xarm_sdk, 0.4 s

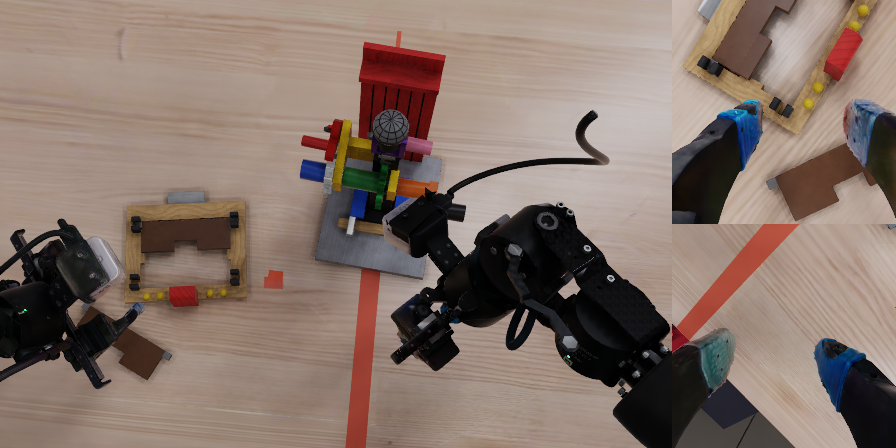R 235 -61 94, -11 29 -95, 69 -67 -28, 44. L 257 238 58, 48 -48 -73, -78 -62 -11, 43. Camera 45 9 909, 33 3 -94, 9 -100 0
right.set_servo_cartesian([234.9, -61.3, 93.6, -163.6, -7.0, 43.5])
right.set_gripper_position(405)
left.set_servo_cartesian([256.7, 238.3, 58.3, -171.7, -42.6, -57.2])
left.set_gripper_position(398)

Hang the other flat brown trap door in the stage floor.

right.set_servo_cartesian([233.3, -59.7, 92.9, -163.5, -7.0, 43.4])
right.set_gripper_position(409)
left.set_servo_cartesian([246.1, 253.3, 57.7, -173.4, -36.6, -81.5])
left.set_gripper_position(390)
